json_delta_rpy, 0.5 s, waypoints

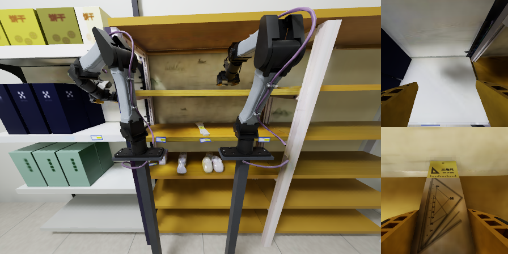R 351 -226 303, 86 0 -51, 0 -100 0, 74. L 272 510 209, 83 0 -56, 1 -100 1, 93. Camera -445 -4 264, 95 2 -31, 1 -100 -2

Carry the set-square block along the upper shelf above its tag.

{"right": {"position": {"x": -38.5, "y": 68.0, "z": 30.2}, "rotation": {"roll": 0.2, "pitch": 0.1, "yaw": -0.4}, "grip": 0.35}, "left": {"position": {"x": -0.2, "y": 0.0, "z": 0.3}}}
